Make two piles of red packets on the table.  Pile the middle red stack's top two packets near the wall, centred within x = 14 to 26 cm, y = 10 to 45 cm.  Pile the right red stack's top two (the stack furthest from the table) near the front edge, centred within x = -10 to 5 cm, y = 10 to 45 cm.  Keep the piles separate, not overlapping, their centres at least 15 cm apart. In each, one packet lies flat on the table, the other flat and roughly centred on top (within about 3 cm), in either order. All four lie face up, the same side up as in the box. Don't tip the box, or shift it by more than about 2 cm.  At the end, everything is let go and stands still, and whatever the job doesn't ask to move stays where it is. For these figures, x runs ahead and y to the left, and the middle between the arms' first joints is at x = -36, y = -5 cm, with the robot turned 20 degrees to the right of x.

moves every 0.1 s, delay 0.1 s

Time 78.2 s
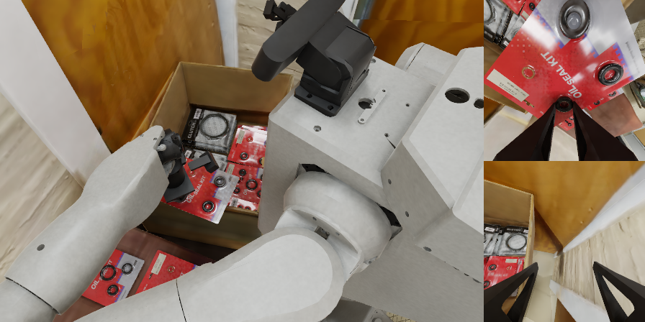C560 R519689479437563545527463589089e580725376 L458698345499600501544502410028e412630248

L494507464498498498490
L493503464
L489499464
L489500473e522507463
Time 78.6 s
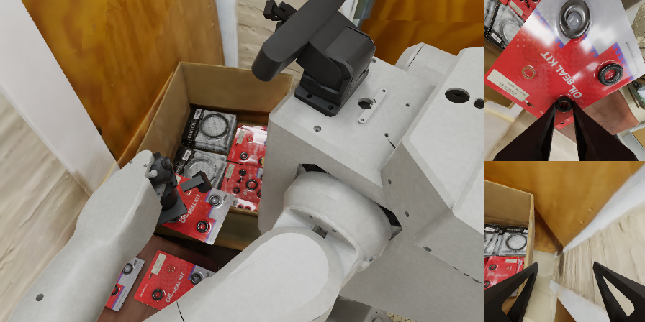C560 R519689479437563545527463589089e580725376 L455699332501600500545499411028e419633231

L491500473e524507464
L493503467e529504460
L493506454e537495451
L492506460497498499490e531493459
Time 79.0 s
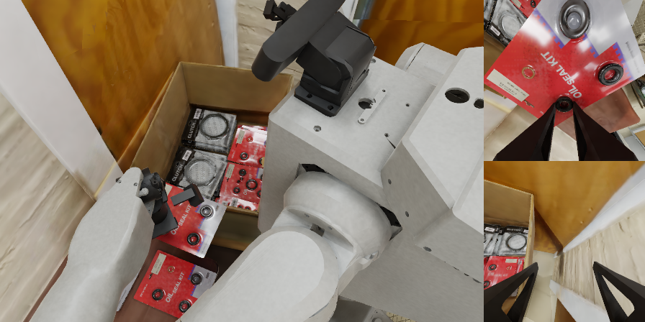C560 R519689479437563545527463589089e580725376 L451698323500600502544502410028e427633218

L491507465e530490464
L490510467
L491513463
L492509472
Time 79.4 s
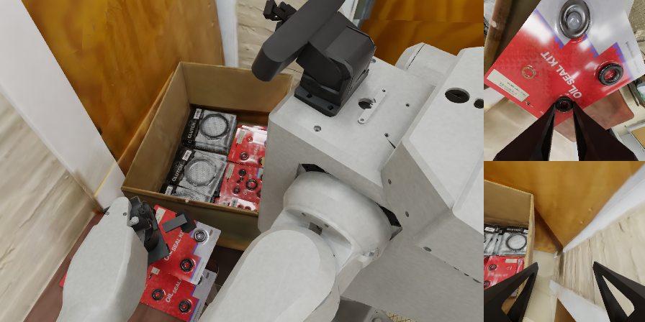C560 R519689479437563545527463589089e580725376 L448702310501600501545500411028e439630204

L494516478
L494524481
L494530476
L495521480
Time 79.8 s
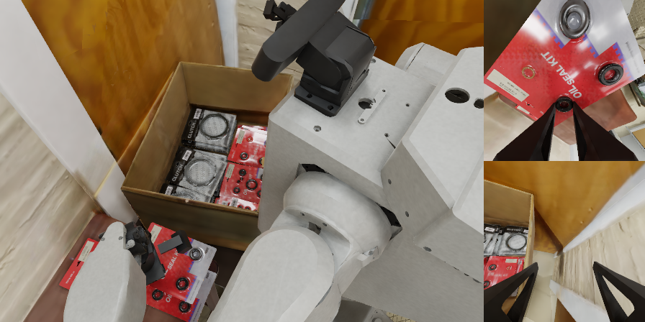C560 R519689479437563545527463589089e580725376 L445709301500600501545501411028e446627196

L496523489
L498531494
L499536495
L502526494
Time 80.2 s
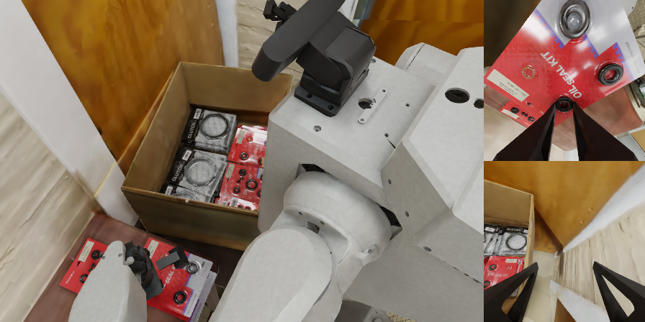C560 R519689479437563545527463589089e580725376 L443719296500600500546501411028e449627194

L500520498
L499519501
L499520502
L502518500
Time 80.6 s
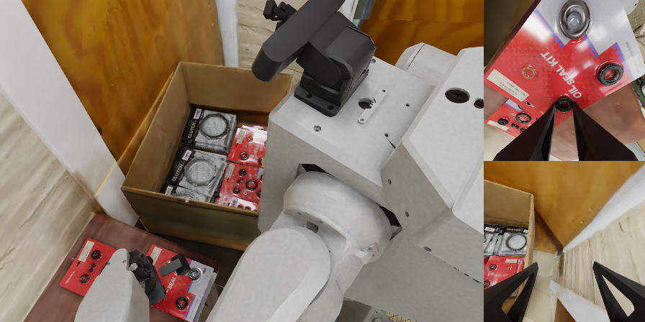C560 R519689479437563545527463589089e580725376 L443728295500600500546500411028e447629196

L501513500
L500510501
L500509500
L500509500
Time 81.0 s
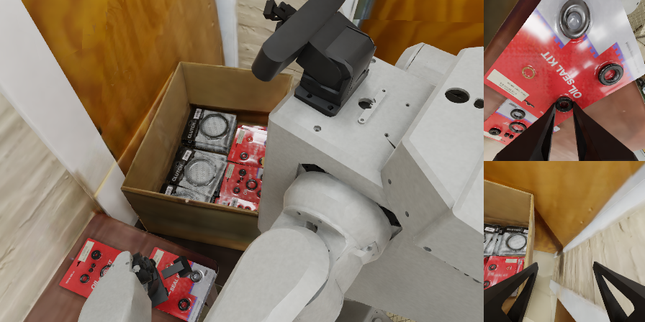C560 R519689479437563545527463589089e580725376 L444733295500600500546500411028e445631198

L500508500
L499508501
L500506501
L500503500500500500520
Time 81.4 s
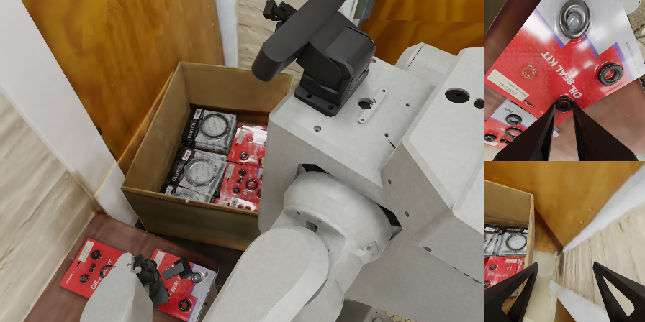C560 R519689479437563545527463589089e580725376 L444736295501600500546499411028e444632199

L500500500500500500521
L500500500500500500518
hold
hold
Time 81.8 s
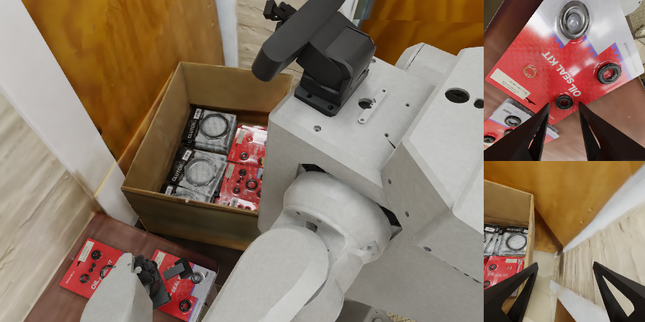C560 R519689479437563545527463589089e580725376 L444736295501600500546499411047e444632199

hold
L500492500
L500484500
L500472499
L498462500
L498455500
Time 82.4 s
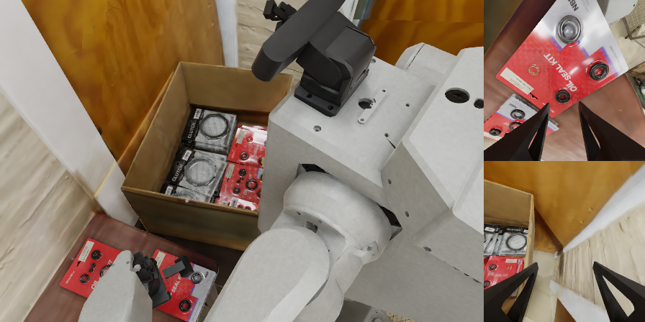C560 R519689479437563545527463589089e580725376 L444729295501600499546499411047e446630197

L499453500
L498459499e511481491
L498465499e509483493
L503481496e505487496
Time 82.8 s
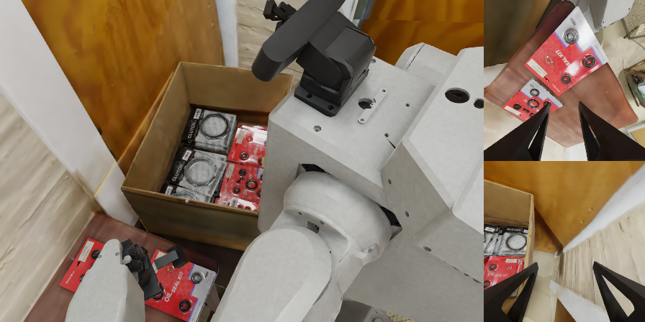C560 R519689479437563545527463589089e580725376 L442712297499600501546501411047e450625193

L509494494
L506502494
L503502497
hold
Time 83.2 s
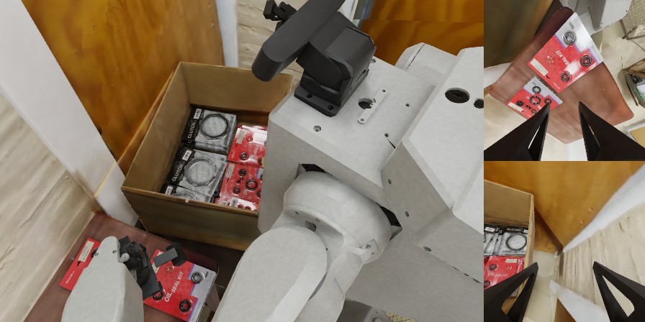C560 R519689479437563545527463589089e580725376 L443709296500600501546501411047e451622192

hold
hold
hold
hold
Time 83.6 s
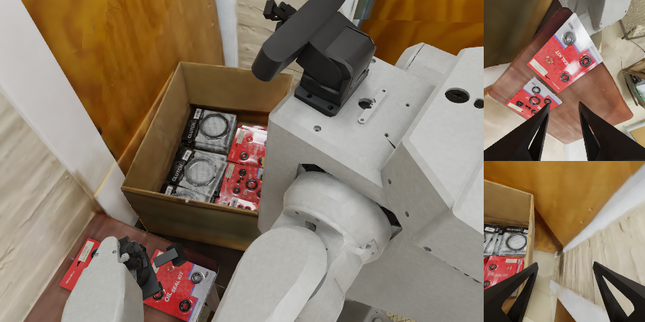C560 R519689479437563545527463589089e580725376 L444709296500600500546500411047e451622192

hold
hold
hold
hold
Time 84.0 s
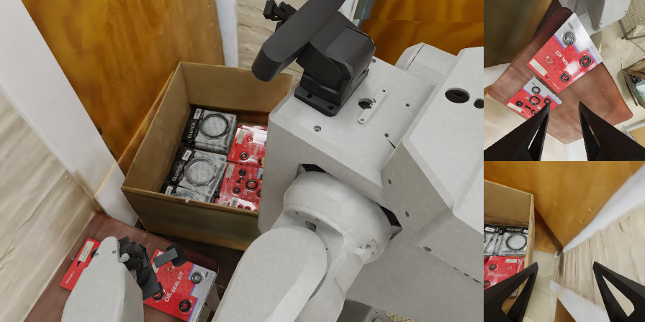C560 R519689479437563545527463589089e580725376 L444709296500600500546500411047e451622192

hold
hold
hold
hold
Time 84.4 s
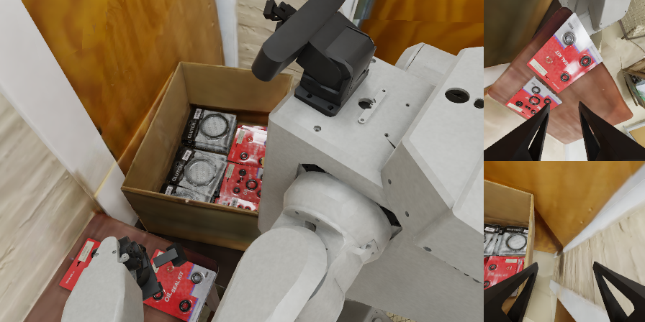C560 R519689479437563545527463589089e580725376 L444709296500600500546500411047e451622192

done
